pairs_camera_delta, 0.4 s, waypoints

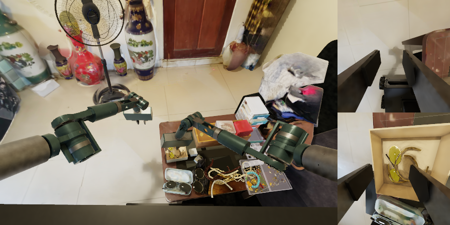R 17 204 923, -20 54 82, 97 -2 25, 58. L -169 60 1003, 0 47 88, 100 1 -1, 35. Base. Camera 913, 0 -62 -79

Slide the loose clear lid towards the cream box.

R: position x=+0 y=-17 z=-22 rotation rx=+0.0 ry=+0.0 rz=+0.0 grip=+2 | L: position x=+0 y=+0 z=+0 grip=-1 | base forward=+0 left=+0 turn_left=+0.0
